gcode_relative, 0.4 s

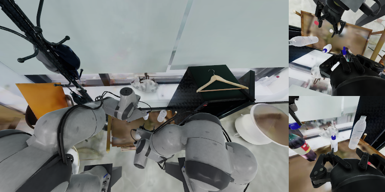R 339 -48 822, 83 -29 -47, -35 -94 -3, 87. L 395 75 925, -6 -9 -99, -27 96 -7, 21. Camera 98 48 1737, 51 -7 -86, -7 -100 4

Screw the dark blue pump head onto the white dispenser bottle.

T1 G91 G1 X16.1 Y20.4 Z-27.9 A-3.8 B-7.7 C3.9 S87.5
T2 G91 G1 X22.4 Y-40.8 Z6.4 A2.8 B-0.8 C10.9 S0.0
